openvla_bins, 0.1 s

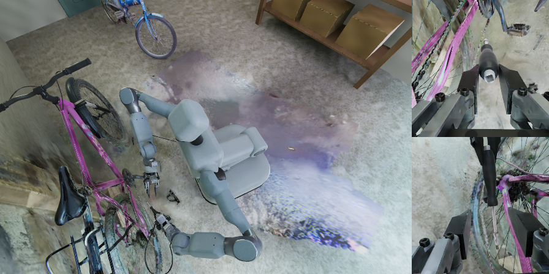R -344 379 1223, 6 99 10, -82 11 -57, 41. L -311 482 1187, -63 -21 75, 70 -57 42, 20. Camera 1700, 0 -46 -89

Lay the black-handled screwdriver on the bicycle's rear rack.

127 118 132 128 128 128 105 135 127 121 126 124 129 0
